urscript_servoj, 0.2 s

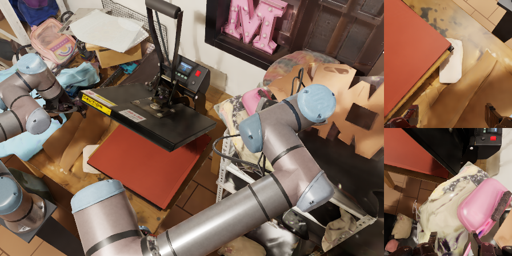R joints 55 -93 77 -81 -70 49, 526 -400 473, 28 21 -94, 94 11 31, 48. L joints 75 -111 128 -112 -99 -55, 360 305 204, 5 -16 -99, -64 75 -15, 88. Camera -34 -444 1318, 45 26 -85, 50 -87 0
servoj([0.9532, -1.6211, 1.3399, -1.4059, -1.2184, 0.8499]) # right
rq_move(117) # right
servoj([1.3032, -1.9288, 2.2329, -1.9567, -1.7204, -0.9604]) # left
rq_move(0) # left

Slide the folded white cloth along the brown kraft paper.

servoj([0.9706, -1.4756, 1.1612, -1.3091, -1.2004, 1.2350]) # right
rq_move(116) # right
servoj([1.3086, -1.7931, 2.2897, -2.0458, -1.8007, -1.1279]) # left
